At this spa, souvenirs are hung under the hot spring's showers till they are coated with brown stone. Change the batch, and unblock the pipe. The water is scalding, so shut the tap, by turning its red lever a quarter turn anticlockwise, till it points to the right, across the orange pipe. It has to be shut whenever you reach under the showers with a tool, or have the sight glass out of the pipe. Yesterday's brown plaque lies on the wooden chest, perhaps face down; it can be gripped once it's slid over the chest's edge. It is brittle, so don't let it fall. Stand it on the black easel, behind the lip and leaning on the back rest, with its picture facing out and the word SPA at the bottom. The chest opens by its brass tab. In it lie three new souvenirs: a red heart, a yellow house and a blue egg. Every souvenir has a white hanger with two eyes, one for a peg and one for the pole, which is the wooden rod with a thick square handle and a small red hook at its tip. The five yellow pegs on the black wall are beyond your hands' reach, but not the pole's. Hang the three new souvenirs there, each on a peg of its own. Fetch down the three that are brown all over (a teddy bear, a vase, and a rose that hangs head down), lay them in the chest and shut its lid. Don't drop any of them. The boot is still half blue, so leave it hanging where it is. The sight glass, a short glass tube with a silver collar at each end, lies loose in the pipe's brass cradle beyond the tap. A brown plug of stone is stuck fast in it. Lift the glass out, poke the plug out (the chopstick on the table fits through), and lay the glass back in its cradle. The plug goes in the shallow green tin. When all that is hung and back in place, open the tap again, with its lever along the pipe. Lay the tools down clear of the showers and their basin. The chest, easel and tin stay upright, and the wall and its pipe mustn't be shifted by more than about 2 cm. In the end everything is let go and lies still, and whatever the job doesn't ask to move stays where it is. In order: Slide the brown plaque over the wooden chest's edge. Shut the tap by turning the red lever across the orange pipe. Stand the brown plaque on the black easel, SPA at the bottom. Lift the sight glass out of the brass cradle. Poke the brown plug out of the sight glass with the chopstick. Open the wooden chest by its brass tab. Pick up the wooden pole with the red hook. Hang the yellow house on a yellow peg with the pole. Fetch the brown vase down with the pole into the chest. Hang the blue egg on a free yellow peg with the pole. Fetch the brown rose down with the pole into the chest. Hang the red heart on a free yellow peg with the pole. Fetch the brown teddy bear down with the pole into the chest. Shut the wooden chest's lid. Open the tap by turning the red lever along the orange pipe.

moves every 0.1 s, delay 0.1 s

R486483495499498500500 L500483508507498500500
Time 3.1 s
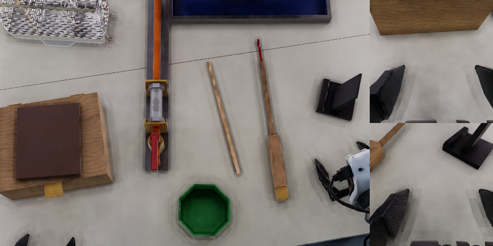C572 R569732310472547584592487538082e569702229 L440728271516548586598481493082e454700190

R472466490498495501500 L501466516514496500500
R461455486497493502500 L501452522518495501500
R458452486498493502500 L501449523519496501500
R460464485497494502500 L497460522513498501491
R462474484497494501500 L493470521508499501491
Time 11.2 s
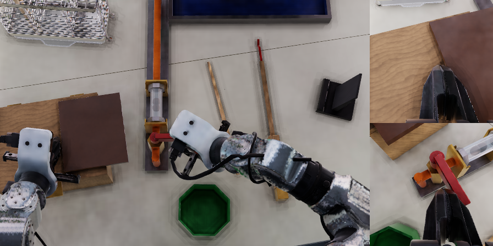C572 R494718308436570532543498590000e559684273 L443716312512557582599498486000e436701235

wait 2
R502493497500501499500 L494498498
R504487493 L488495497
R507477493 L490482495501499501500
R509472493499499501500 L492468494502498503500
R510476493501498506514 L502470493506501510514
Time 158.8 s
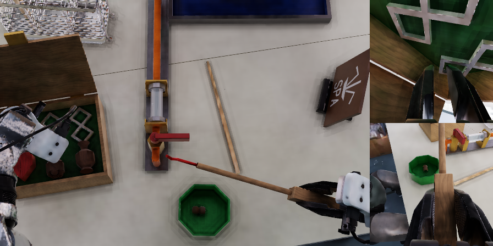C572 R544703283411541522522496597020e584675228 L422726321476589539448522418015e437674258

L500500500500500500484
L500500500500500500495
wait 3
L501486498
L501471496
L505464495502502498496
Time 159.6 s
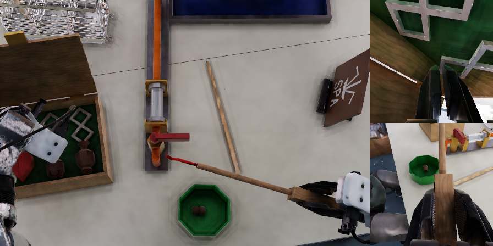C572 R544703283411541522522496597020e584675228 L421724321475589539448521417005e436674258

L514467497505505495496
L521473498509509492496
L527477499512512489496
L530481499514514488496
L533481500515515487496
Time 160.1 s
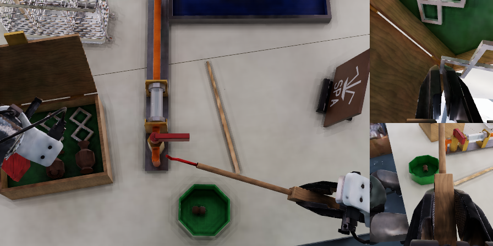C572 R544703283411541522522496597020e584675228 L426712319485586549442532425005e430669251

L530480498515515487496
L530478498515515487496
L529478496515515487496
L529478496515515487496
L529478495515515487496
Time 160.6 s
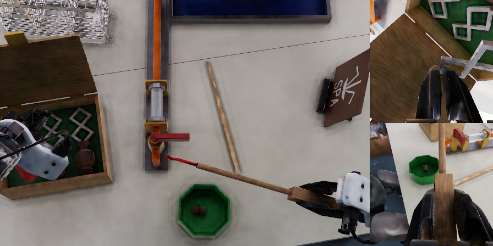C572 R544703283411541522522496597020e584675228 L438705317512575565436556447005e426669242

L529477495515515487496
L528478494515515487496
L527478493515514487496
L525479492515514488496
L524479492515514489496
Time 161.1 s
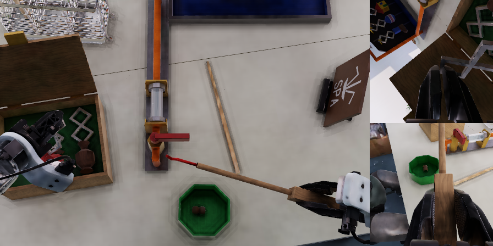C572 R544703283411541522522496597020e584675228 L449697315540556573441576474005e424668237

L524480492515514489496
L523480491515514489496
L522481491515514489496
L521481490515514489496
L521483490515514488496
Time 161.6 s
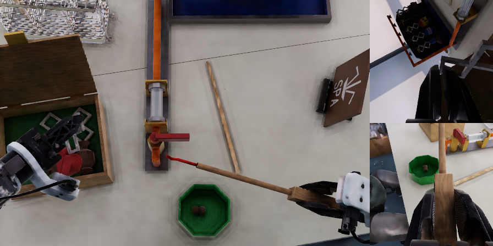C572 R544703283411541522522496597020e584675228 L458690311561535572451587500005e423669235

L521484489515514488496
L521484490515514488496
L519485490514513489496
L519486490514513489496
L517487489514512489496
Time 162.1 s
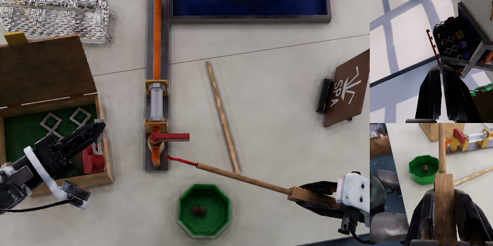C572 R544703283411541522522496597020e584675228 L470684306581505558472591530005e424674237

L517488489514513488496e505519508
L516487490515512488496e506519510
L515488490514513489496
L513488490514512490496
L508493494509507493496
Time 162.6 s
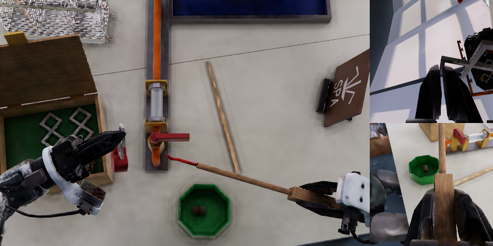C572 R544703283411541522522496597020e584675228 L478679301590480539497586551005e427681241

L507495494508507493496
L508494494509507493496
L509494494509508493496
L505495496506504495496
L503496497505504496496
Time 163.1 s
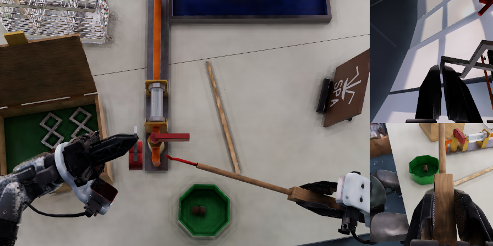C572 R544703283411541522522496597020e584675228 L483676298591467525512579560005e430684245

L504496496505504495496
L506496496506505494496
L506496496506505494496
L505496496505505495496
L502497497503503497496
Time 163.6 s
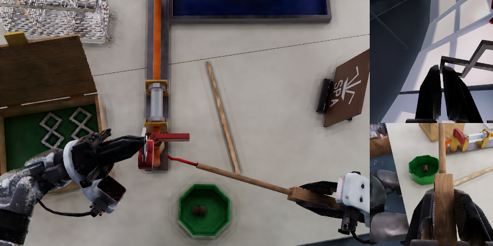C572 R544703283411541522522496597020e584675228 L486675297590459515522573565005e432686248

L500498499
L499498499
L499498499
L499498499
L499498499
L499498499
L499498500
hold
L499498500
hold
